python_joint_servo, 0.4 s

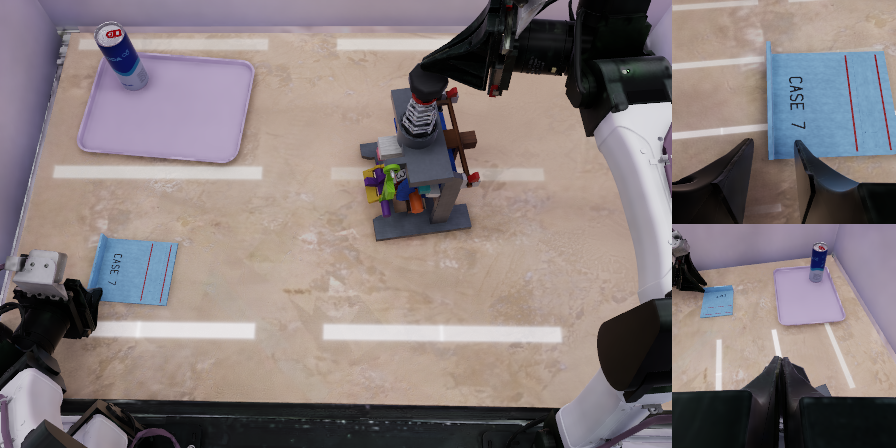R joints 6 106 107 -24 -73 -22, 432 -104 352, 17 98 -10, 98 -18 0, 0. L joints 50 60 13 3 47 35, 230 408 42, 87 -7 -48, -8 -100 0, 32. Camera 1 -10 907, 37 3 -93, 2 -100 -2
right.servo_j([0.110, 1.842, 1.872, -0.418, -1.279, -0.378])
right.gripper.move(0.000)
left.servo_j([0.873, 1.042, 0.226, 0.060, 0.822, 0.605])
left.gripper.move(0.032)

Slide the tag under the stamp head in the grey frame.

left.servo_j([0.840, 1.120, 0.176, 0.216, 0.770, 0.568])
left.gripper.move(0.030)
